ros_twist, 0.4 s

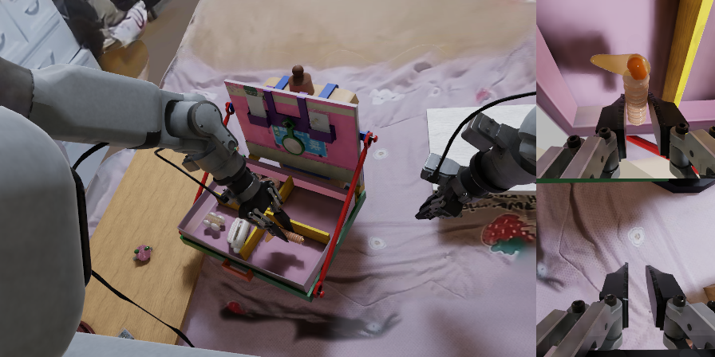R 480 -249 186, 17 48 -86, 94 -35 0, 17. L 428 4 174, -17 -46 -87, 94 -34 -1, 18. Camera 1 -193 860, 61 29 -74, 19 -96 -22

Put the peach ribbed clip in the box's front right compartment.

right_twist: {linear: {x: 0.000, y: 0.000, z: 0.000}, angular: {x: 0.00, y: 0.00, z: 0.00}}
right_gripper: {position: 0.018}
left_twist: {linear: {x: 0.001, y: 0.004, z: -0.046}, angular: {x: 0.01, y: -0.01, z: 0.00}}
left_gripper: {position: 0.000}
